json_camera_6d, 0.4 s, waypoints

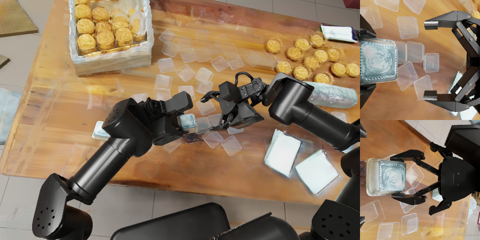R 80 -12 932, -79 36 49, -22 -92 32, 98. L 9 12 946, 57 15 81, 23 92 -33, 63. Camera 990, 16 -36 -92
{"right": {"position": [0.080, -0.012, 0.932], "rotation": [-0.567, -0.150, -0.810, -0.217, -0.921, 0.322], "gripper": 0.098}, "left": {"position": [0.009, 0.012, 0.946], "rotation": [0.792, -0.369, -0.486, 0.229, 0.918, -0.325], "gripper": 0.063}}

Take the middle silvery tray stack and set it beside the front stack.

{"right": {"position": [0.042, 0.008, 0.954], "rotation": [-0.566, -0.153, -0.810, -0.223, -0.918, 0.329], "gripper": 0.098}, "left": {"position": [0.009, 0.012, 0.946], "rotation": [0.792, -0.369, -0.487, 0.228, 0.918, -0.325], "gripper": 0.022}}
